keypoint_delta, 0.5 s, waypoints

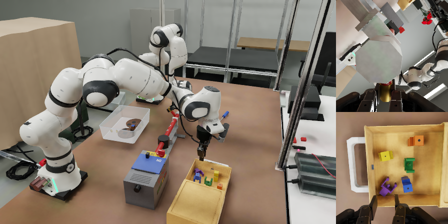R 171 752 945, 0 100 0, -40 0 -92, 36. L 13 716 1380, -40 -13 -91, 73 -65 -23, 21. Camera 890, 0 47 88, 100 0 0

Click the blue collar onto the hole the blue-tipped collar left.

R481522479489500506500499493 L500500500485514505515487495
